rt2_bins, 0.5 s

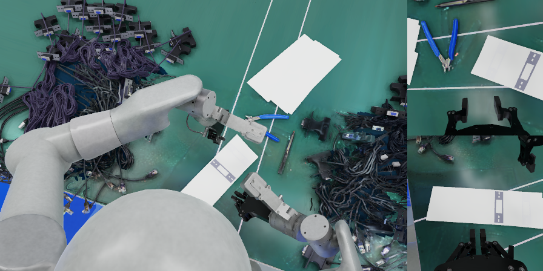R 287 -47 95, 24 72 -65, 95 -31 1, 7. L 453 43 103, 21 -26 -94, -97 6 -23, 41. Camera 73 -26 1044, 34 12 -93, 32 -95 0

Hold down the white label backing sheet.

0 130 164 107 128 128 128 240 113 103 118 160 149 87 129
